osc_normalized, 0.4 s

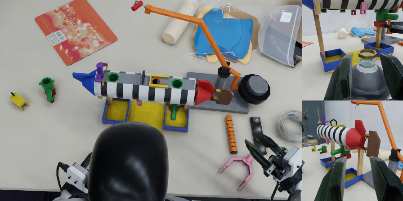R 207 -256 190, 68 70 21, 72 -70 1, 27. L 198 98 95, 83 -54 14, -54 -84 0, 33. Camera -101 -28 893, 50 1 -87, 3 -100 0

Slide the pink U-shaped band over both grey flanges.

[-0.027, 0.063, -0.039, -0.299, -0.045, 0.057, 0.33, -0.141, 0.112, 0.069, 0.035, 0.021, 0.058, 0.18]
